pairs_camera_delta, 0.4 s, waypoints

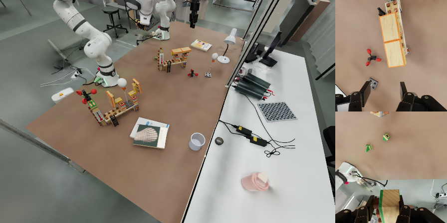R -187 -696 1091, -20 -5 98, -73 67 -11, 44. L 220 -754 1182, -3 79 61, -21 -60 77, 54. Camera 860, 6 -60 -80

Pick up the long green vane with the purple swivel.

R: position x=+116 y=-8 z=-62 rotation rx=+9.6 ry=+3.0 rz=-12.7 grip=-40 | L: position x=-48 y=-53 z=-107 rotation rx=-14.4 ry=+12.1 rz=+4.0 grip=-1
